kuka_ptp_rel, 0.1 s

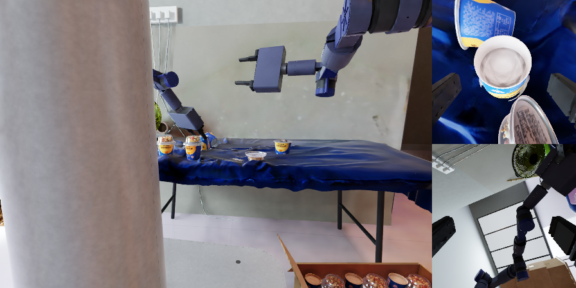R joints -50 88 98 -84 95 81 10, 463 -131 319, 30 95 0, -36 11 -93, 82. L joints 14 109 -59 -35 -7 31 8, 578 57 64, 49 -41 -77, -64 -77 0, 71. Camera -411 -202 217, 97 18 -18, 18 -98 0

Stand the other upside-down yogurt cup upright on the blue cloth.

R: GRIP(82.0)
L: PTP_REL {A1 -0.53, A2 0.26, A3 0.01, A4 1.21, A5 -0.20, A6 -0.65, A7 0.03}
L: GRIP(71.7)
